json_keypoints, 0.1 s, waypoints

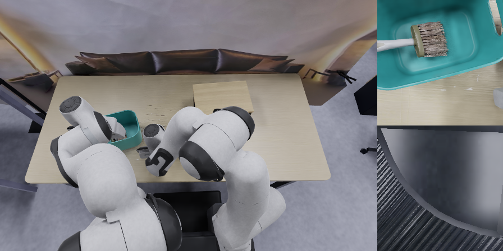R 314 115 31, -8 -1 -100, 10 -100 1, 78. L 330 329 257, 0 0 -100, -1 -100 0, 78. Camera -14 -26 1065, 44 -1 -90, -4 -100 -1
{"right": {"points": [323.4, 116.8, 150.7, 309.5, 163.9, 30.7, 318.8, 66.4, 31.4]}, "left": {"points": [330.7, 328.4, 376.6, 330.1, 279.8, 256.4, 330.7, 377.8, 256.8]}}

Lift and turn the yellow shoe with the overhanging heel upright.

{"right": {"points": [323.0, 117.2, 206.5, 309.2, 163.8, 86.4, 318.6, 66.4, 87.4]}, "left": {"points": [330.4, 328.0, 376.7, 329.6, 279.5, 256.6, 330.2, 377.5, 256.9]}}
